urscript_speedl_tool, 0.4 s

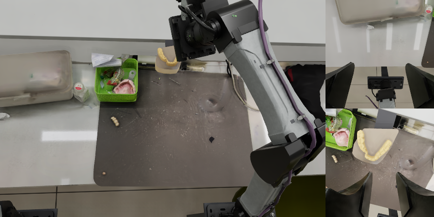R 120 602 398, -16 86 48, 95 1 30, 40. L -361 530 261, -1 87 49, 100 -2 4, 87. Camera 853, 9 92 37, 100 -10 0

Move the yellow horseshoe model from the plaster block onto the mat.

speedl(in_tool([0.032, -0.048, 0.041, 0.04, 0.01, -0.06]), a=5) # right
rq_move(160) # right
speedl(in_tool([0.000, 0.000, 0.000, 0.00, 0.00, 0.00]), a=5) # left
rq_move(0) # left
